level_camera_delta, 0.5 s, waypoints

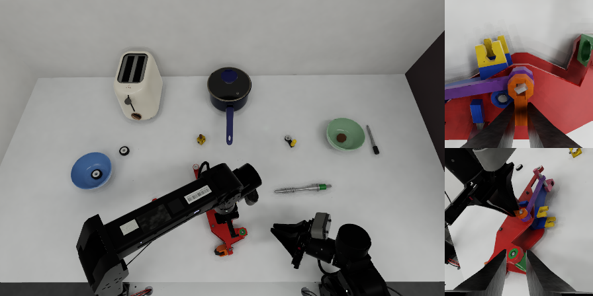R 134 692 101, -86 28 42, 50 58 64, 17. L -5 729 157, 0 100 0, 30 0 -95, 9. Camera 805, -1 90 44, 100 1 0

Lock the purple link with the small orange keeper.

R500500500500500500499 L501500501501500500515
